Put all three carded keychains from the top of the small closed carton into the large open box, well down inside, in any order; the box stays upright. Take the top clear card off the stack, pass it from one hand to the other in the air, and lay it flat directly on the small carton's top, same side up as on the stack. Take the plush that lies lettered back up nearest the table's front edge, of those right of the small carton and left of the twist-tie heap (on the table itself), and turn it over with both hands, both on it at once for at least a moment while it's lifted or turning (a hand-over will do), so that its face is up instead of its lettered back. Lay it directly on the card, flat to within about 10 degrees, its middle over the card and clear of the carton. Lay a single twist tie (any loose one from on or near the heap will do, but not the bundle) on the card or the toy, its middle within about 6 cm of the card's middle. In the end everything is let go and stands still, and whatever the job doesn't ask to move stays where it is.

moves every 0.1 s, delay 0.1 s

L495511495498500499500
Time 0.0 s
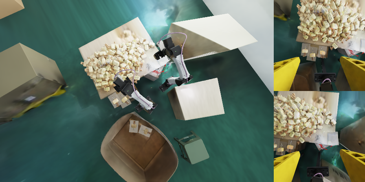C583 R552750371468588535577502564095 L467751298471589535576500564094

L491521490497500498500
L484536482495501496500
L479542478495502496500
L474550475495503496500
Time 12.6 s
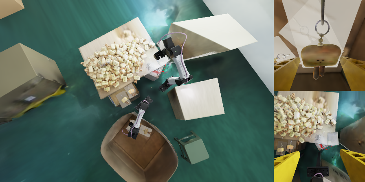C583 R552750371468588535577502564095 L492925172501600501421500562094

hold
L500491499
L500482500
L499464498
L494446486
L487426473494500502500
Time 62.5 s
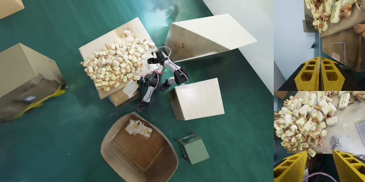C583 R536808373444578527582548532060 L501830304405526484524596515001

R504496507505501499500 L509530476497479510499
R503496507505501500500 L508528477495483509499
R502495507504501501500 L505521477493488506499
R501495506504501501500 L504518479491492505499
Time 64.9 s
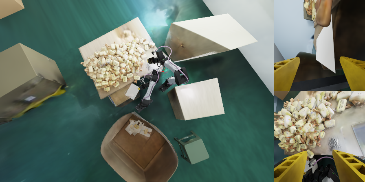C583 R538807375445578531582545534060 L505856299409520464511596524094

L499492491493499502500
L500493495495499502500
L500495497496500501500
L500497499
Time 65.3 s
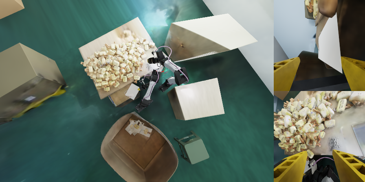C583 R538807375445578530582545534060 L505855297409516462509598519094

hold
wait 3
L506500503
L512499506
L517493508501501496500
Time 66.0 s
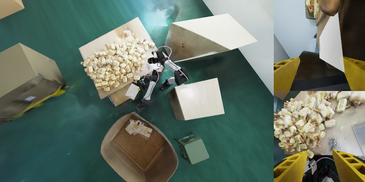C583 R538807375445578530582545534060 L506854297409515462509598517094

L519488508501501493500
L517477507502502487500
L518469511505502481500
L513464511510504475500
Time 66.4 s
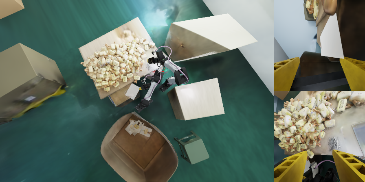C583 R538807375445578530582545534060 L510851297408517464513598514094

L509466510512505471500
L504471507515507469500
L501476505517508468500
L500481507520509469500
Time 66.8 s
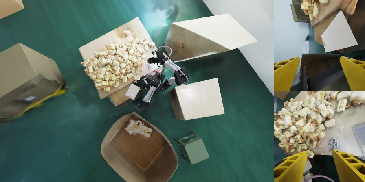C583 R538807375445578530582545534060 L511834295415544471539590520094

L498482508521509469500
R492507493502495498500 L495485509519506470500
R484513486505489497500 L493486510516504471500
R474523476509480495500 L487489509512500471500
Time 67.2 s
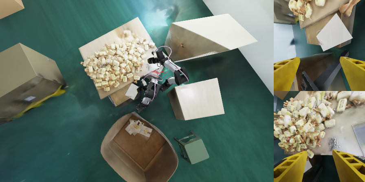C583 R537808374444578530582545536060 L508825292431571483565570531094

R468531467513475493500 L483491507509498471500
R466538457516469491506 L476493504508496470500
R465539453520465491506 L472494503507495470500
R467537450524463493506 L468492502510496472500
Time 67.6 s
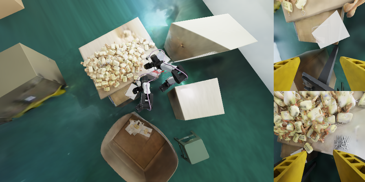C583 R526818361443580519570536562064 L500822288457588481577547543094

R470535448526462495500 L466490503514498474500
R476534452525465497500 L462482505522500479500
R480533458523468499500 L458476505527502484500
R485531470520476501500 L455471499530504492500
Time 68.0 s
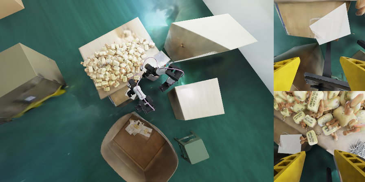C583 R517831341443582508538517591068 L490820281488598483578520559094

R487528478517481502500 L452467495531505498500
R490522490513489504500 L450463487532506507500
R491517498510494505500 L448459481531506515500
R494508502507498505500 L451457478528507521500
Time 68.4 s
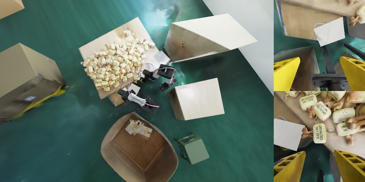C583 R514842332444583505517506598068 L479813272498600508573496569094

R497502503505500504500 L453456477524508525500
R499497501504500503500 L458460481519508526500
R501499500503500502500 L462462482514508527500
R504501499 L469470492509508523500
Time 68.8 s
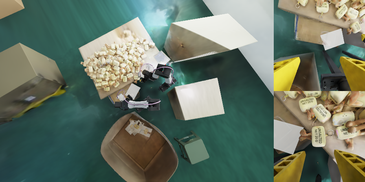C583 R512843333441580508516503599068 L470805261486595528571490570094

R505501498 L474475499505507520500
R505502498 L477479503503506517500
R503502499 L478481502502504515500
L478482501502503514500
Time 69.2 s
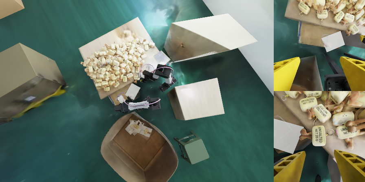C583 R513843333440580509516501599068 L469803260482592534574490566094

L477482501501502514500
L479484500501501513500
L483489499500500510500
L489494498500500506500
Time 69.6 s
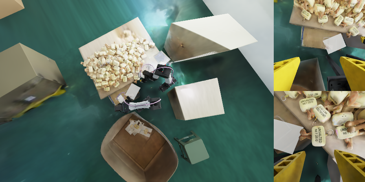C583 R513843333440580509516501599068 L466800261476590536577495564094

L493498498500499503500
L496500498
hold
hold
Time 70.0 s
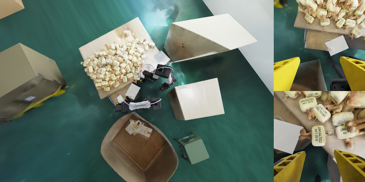C583 R513843333440580509516501599068 L463798260472589536577499564094

hold
L502501500
L502501500
L502502500
L502501500
L502501500
L502501500
L502501500
R498505500 L502501500
R495510500
R491514500
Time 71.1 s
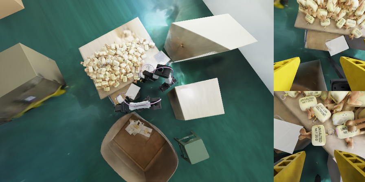C583 R514845332441581509516501599068 L463798260471589536577499564094

R483513502
R476511505502500505500
R474510506502500506500
R476508506502500505500
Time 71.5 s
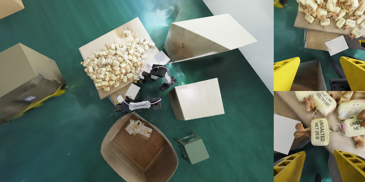C583 R513852332444583507515501599068 L463798260472589536576498565094

R478506506501500505500
R481503505501500505500
R484502504501500504500
R488499503501501504500
